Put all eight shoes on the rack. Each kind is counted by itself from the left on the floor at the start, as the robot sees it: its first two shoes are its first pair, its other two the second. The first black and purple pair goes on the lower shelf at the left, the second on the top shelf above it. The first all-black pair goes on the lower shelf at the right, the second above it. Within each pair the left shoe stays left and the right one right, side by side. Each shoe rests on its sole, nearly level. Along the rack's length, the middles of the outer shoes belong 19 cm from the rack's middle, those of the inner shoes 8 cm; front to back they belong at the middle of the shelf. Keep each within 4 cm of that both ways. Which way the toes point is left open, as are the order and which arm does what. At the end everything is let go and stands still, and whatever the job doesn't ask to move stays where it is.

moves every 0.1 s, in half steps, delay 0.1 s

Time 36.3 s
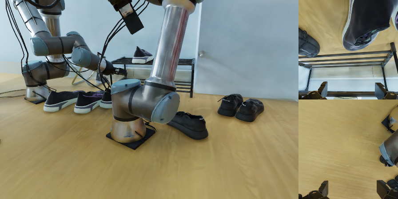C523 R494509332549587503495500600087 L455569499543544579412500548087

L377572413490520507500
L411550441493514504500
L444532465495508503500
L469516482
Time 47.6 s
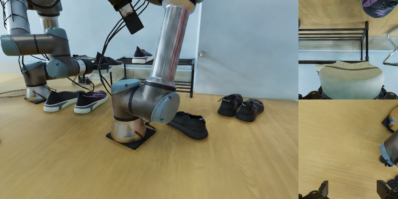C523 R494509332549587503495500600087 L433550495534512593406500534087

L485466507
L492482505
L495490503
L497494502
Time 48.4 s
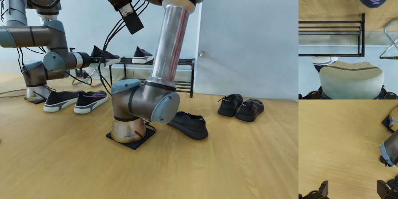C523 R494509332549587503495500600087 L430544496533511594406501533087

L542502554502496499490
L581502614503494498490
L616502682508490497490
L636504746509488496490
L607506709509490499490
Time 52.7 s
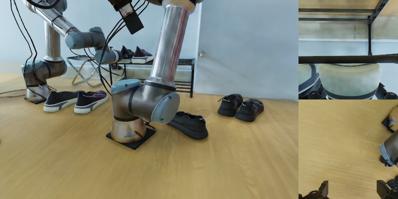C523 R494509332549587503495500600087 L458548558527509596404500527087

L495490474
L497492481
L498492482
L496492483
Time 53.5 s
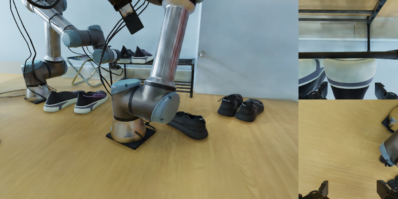C523 R494509332549587503495500600087 L457546554527509596404500527087

L499494487
L498488482485500503500
L498484475468502506500
L499486479470502505500
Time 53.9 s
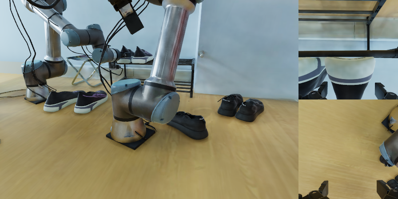C523 R494509332549587503495500600087 L457545552527511596404500527087

L499490484476502506500
L500494488485502503500
L500496493492500503500
L500498496
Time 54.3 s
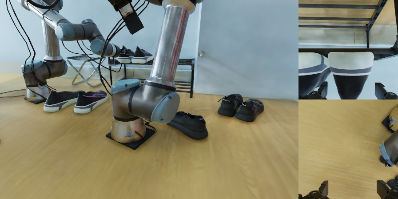C523 R494509332549587503495500600087 L456544550527522594404501528087

hold
hold
hold
hold
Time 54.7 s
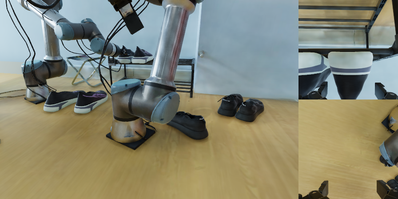C523 R494509332549587503495500600087 L456544550527523594404501527087

hold
hold
hold
hold
L498506489
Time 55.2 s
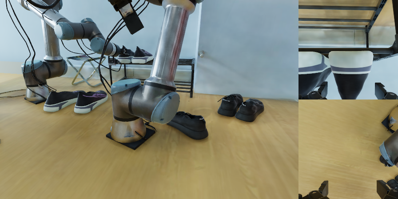C523 R494509332549587503495500600087 L456543550527523594404501527087

L489518462496504500500
L473534418491506501500
L447554367484510501500
L414574320479512501500
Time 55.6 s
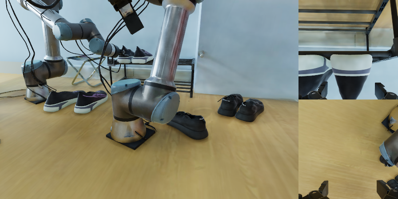C523 R494509332549587503495500600087 L455545545528524593404501528087

L380588282475514502500
L396572322481510503500
L367580310479512504500
L334586303478512507500
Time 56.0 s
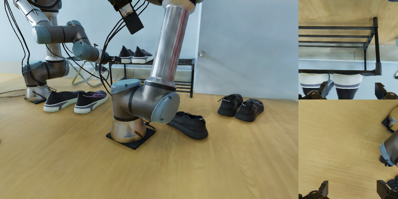C523 R494509332549587503495500600087 L444554523532533589406503533087

L360568343483510506500
L326576334481510508500
L293578339482510509500
L328562375487508506500
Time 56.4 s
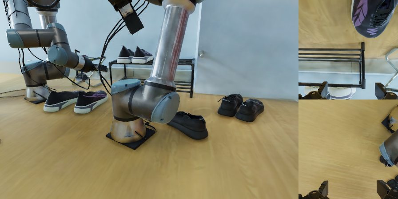C523 R494509332549587503495500600087 L426563501535540584407504537087

L298564380488508508500
L279564395489508509500
L321550423493506507500
L304550434493506507500
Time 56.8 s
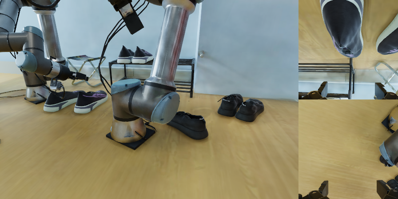C523 R494509332549587503495500600087 L403571485537546581408503540087

L302546452495506508500
L296544465497506507500
L306538480499506506500
L334530491499504506500
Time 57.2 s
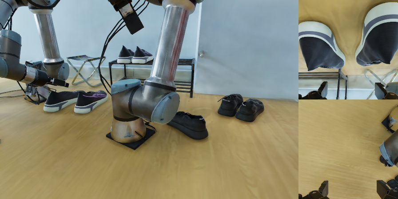C523 R494509332549587503495500600087 L379577478538549579409501542087

L376522500
L418514503
L453508504
L476504504
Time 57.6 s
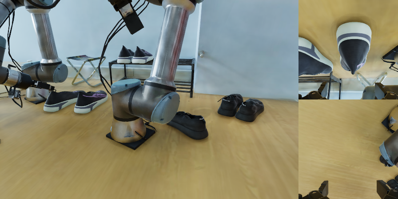C523 R494509332549587503495500600087 L363580477538550578410500544087

L489502502
L495502503
hold
hold
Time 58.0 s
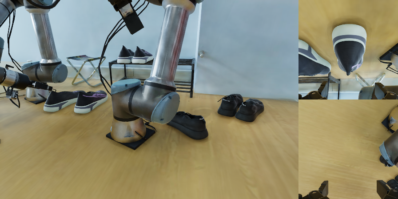C523 R494509332549587503495500600087 L360580478538550578410500544087

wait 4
L502502499
L502504499502502499500
L503514498505502497500
L503526501508502495500
L504536502512500492500
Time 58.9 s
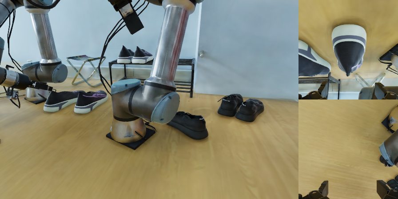C523 R494509332549587503495500600087 L361581478538549578410500544087

L504542502515500493500
L505546504516500492500
L505548504516500492500
L506548506515500493500
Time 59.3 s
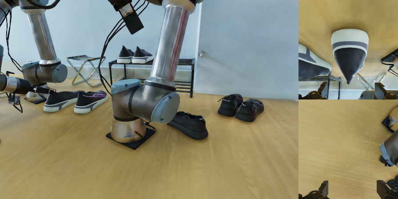C523 R494509332549587503495500600087 L361585478540544581410500544087

L507548507515500493500
L507548510512500492500
L509546513508500495500
L508546516507500496500
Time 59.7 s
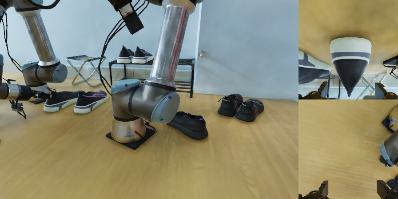C523 R494509332549587503495500600087 L362591479541538583410500544087

L509544518
L510542522
L512540526
L514538529
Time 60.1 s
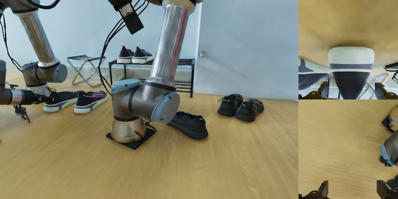C523 R494509332549587503495500600087 L363596481541536584410500544087

L516534532
L517530534
L516522535
L516514535
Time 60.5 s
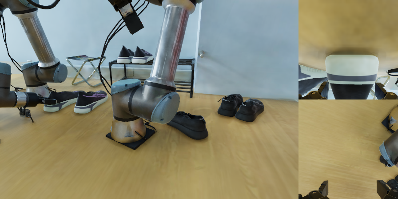C523 R494509332549587503495500600087 L365601484541536584410500544087

L514508529
L511504524
L508502516
L504500509
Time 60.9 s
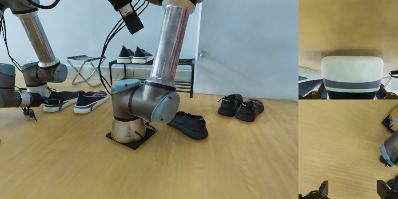C523 R494509332549587503495500600087 L367602488541536584410500544087

L502500506500500500460
L500500504500500500460
L499500503500500500460
hold
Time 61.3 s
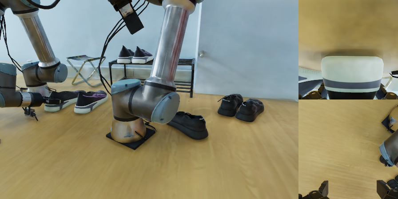C523 R494509332549587503495500600087 L367602489541536584410500544087

L501500502500500500460
L500500500500500500460
L500500500500500500460
hold
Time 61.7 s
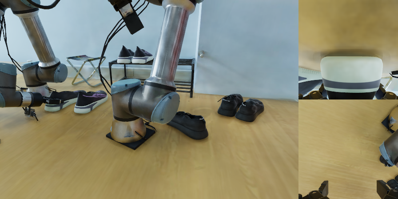C523 R494509332549587503495500600087 L367602489541536584410500544086

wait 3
L500488500
L500476500
L500466500
L504460500
L508456497497504499490
L511454498
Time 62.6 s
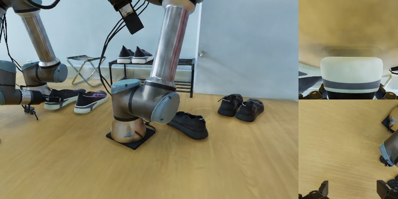C523 R494509332549587503495500600087 L367599489541536584410500544086

L512452497497506499490
L514452496497508499490
L515452497497508499490
L517452496496508498490
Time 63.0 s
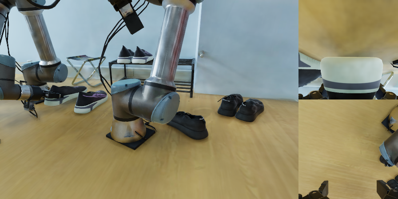C523 R494509332549587503495500600087 L369593489543536583411501546086

L517454496496510498490
L518454495496510498490
L519454497496510498490
L519454497496510498490
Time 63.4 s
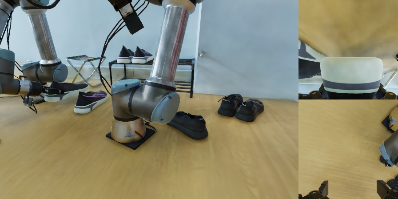C523 R494509332549587503495500600087 L371588489547537580413502549086

L519454497496510498490
L521454496494512499490
L523454495494512499490
L523454495493514497490
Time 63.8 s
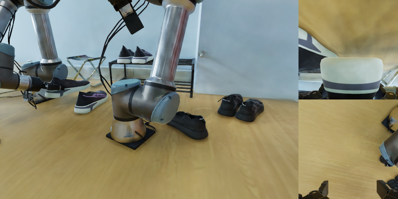C523 R494509332549587503495500600087 L373582489550538578415504553086

L526454495493514497490
L526456495493514497490
L526456495493514497490
L524456496494514499490
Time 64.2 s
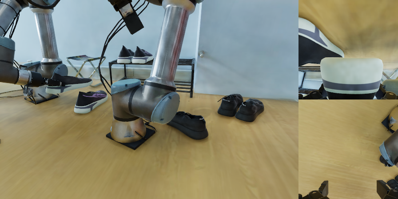C523 R494509332549587503495500600087 L376577489555539574418506557086

L524456496494514499490
L518466495496512498490
L512476497497508499490
L508486497
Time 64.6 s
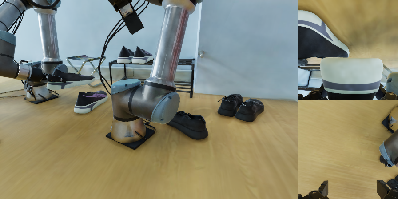C523 R494509332549587503495500600087 L379572489559541570422508561086

L503492498
L502496496
L501496497
hold
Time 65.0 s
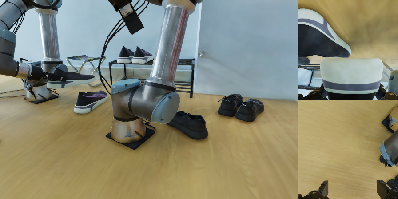C523 R494509332549587503495500600087 L379571488560541569422508563086

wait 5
L504502500
L517502496500496500490
L539502494502492499490
L567502493503488501490
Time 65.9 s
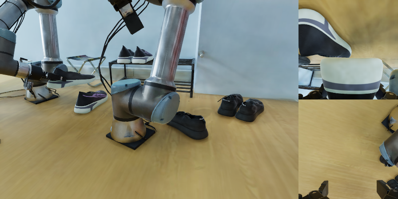C523 R494509332549587503495500600087 L380571488560541569422508562086

L598502496504484500490
L631502503507478500490
L664506518510474501490
L693510540512470500490
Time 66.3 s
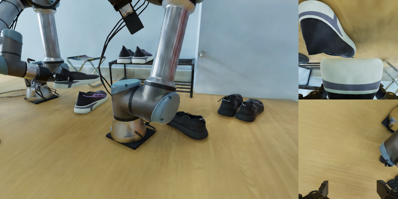C523 R494509332549587503495500600087 L390571487555540573419507558086

L718516568513468501490
L738520603516464502490
L689518592513472501490
L692522623513472501490
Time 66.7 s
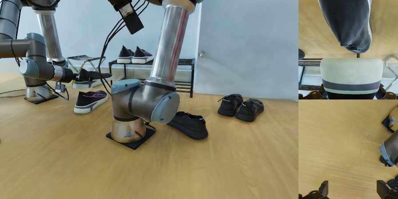C523 R494509332549587503495500600087 L418572495544535583411504545086

L693526654516470502490
L650522629513476501490
L657526661514474503490
L651530688515472505490
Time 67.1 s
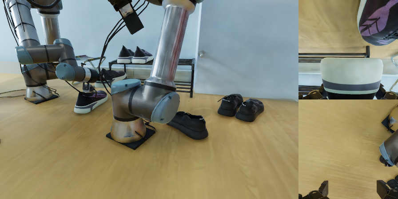C523 R494509332549587503495500600087 L437575508535532588407502537086

L650534717518472505490
L614528679515478505490
L600528683513478506490
L580526675512480504490
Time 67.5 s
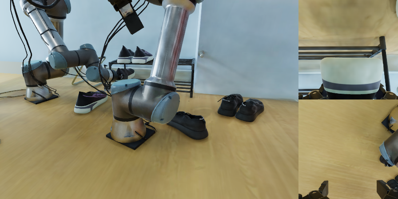C523 R494509332549587503495500600087 L454578530525526593404498526086

L568524663510482505490
L551520634509484503490
L532514594507490503490
L517510556504494502490
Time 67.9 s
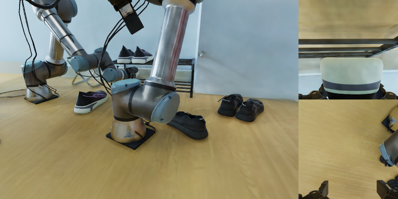C523 R494509332549587503495500600087 L462580549517522596402495519086

L510506530
L504504514
L503504508
L500502504
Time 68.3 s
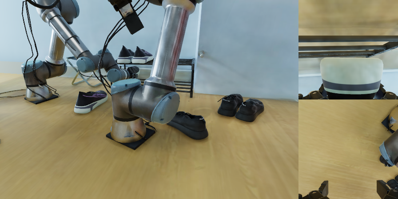C523 R494509332549587503495500600087 L464581554515521596402494517086

hold
hold
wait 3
L493510504494502499490
L488518510489506498490
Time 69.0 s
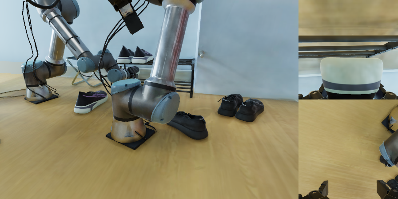C523 R494509332549587503495500600087 L464581555515521596402494517086

L481526515483508496490
L481522515483508496490
L479526519483510496490
L479528519483510496490
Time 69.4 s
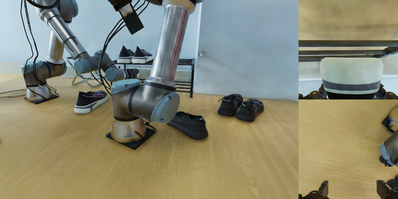C523 R494509332549587503495500600087 L463584556518526595402496520086

L478530521482512495490
L481530519485510495490
L488530518489508498490
L493524514493506497490
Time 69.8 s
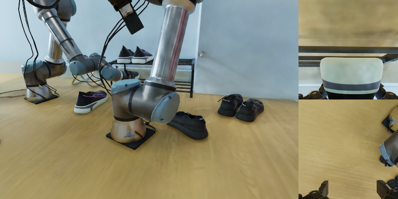C523 R494509332549587503495500600087 L460588558523532592403499524086

L495522510
L497516507499502498514
L498510504
L499506503
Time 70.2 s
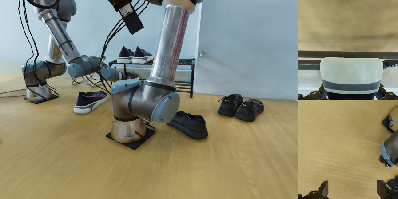C523 R494509332549587503495500600087 L460591559525534591403500526086

hold
hold
hold
hold
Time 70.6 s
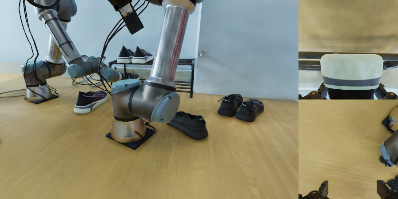C523 R494509332549587503495500600087 L460591560525534591404501526087

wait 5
L498492489
L494486480
L493480471
L492474462
L493474464
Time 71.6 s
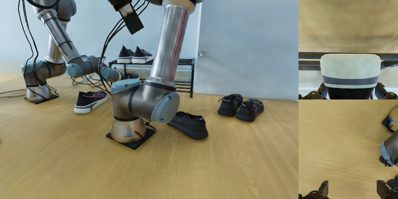C523 R494509332549587503495500600087 L459591558525534591404500526087

L493472464500498500500
L493468467501494502500
L492464469506486506500
L490458470510480508500
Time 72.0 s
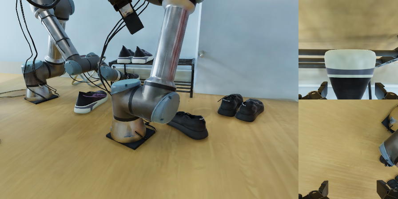C523 R494509332549587503495500600087 L458588554524533591403499525087

L490454473514474510500
L491464479511478510500
L493474485509484506500
L496484491505490504500
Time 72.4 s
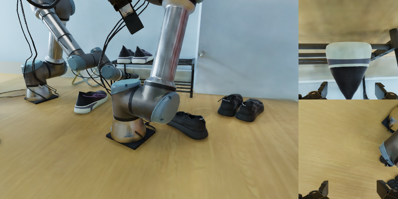C523 R494509332549587503495500600087 L457583551514530594402495517087

L498490494
L500496496
L501498497
hold
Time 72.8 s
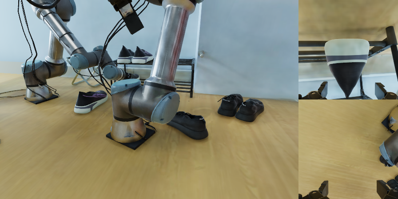C523 R494509332549587503495500600087 L456582551511529595401493513087

hold
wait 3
L497500485
L489502443494504499500
L472504380489506498500
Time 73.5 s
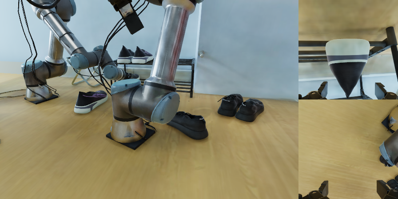C523 R494509332549587503495500600087 L456582550511529595401493513087

L448506310482508495500
L415504248477510494500
L422502288481508496500
L392498260479510497500
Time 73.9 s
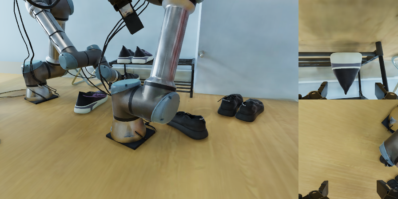C523 R494509332549587503495500600087 L451583530514534593401496517087

L359496246479510497500
L380494297483508499500
L349492286483506499500
L328488294483506499500
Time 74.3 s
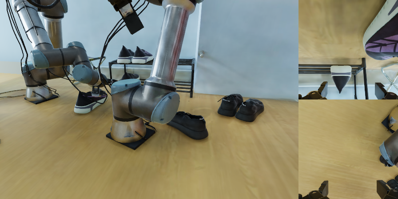C523 R494509332549587503495500600087 L437583502518542589402498521087

L359490341487504499500
L347486349488504500500
L356486374489504502500
L377486399491504501500
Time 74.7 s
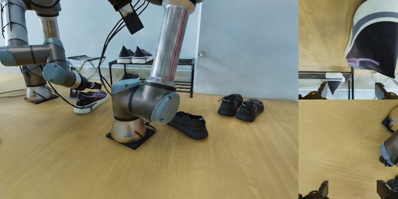C523 R494509332549587503495500600087 L419582481520547586403500523087

L412490431494502502500
L445492459
L470494479
L486496490
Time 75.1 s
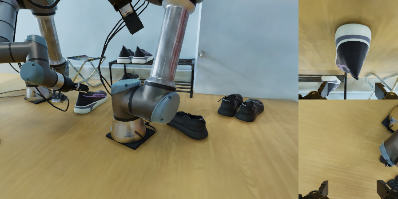C523 R494509332549587503495500600087 L408581471521549584403500524087

L492496495
L496496498
L500498500
hold
